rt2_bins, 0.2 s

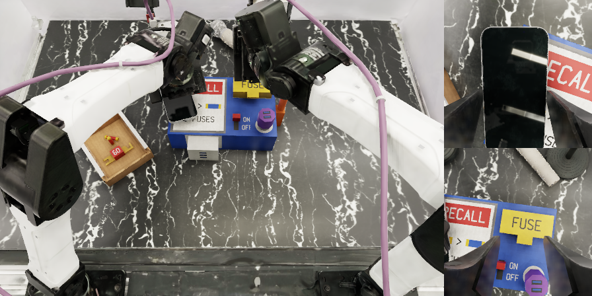R 425 -68 218, 81 8 -57, 9 -100 -1, 50. L 428 110 114, 55 20 -81, 30 -95 -3, 71. Camera -2 1 717, 42 0 -91, 0 -100 0

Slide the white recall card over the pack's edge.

0 149 160 128 129 126 123 113 138 161 127 128 127 129 172
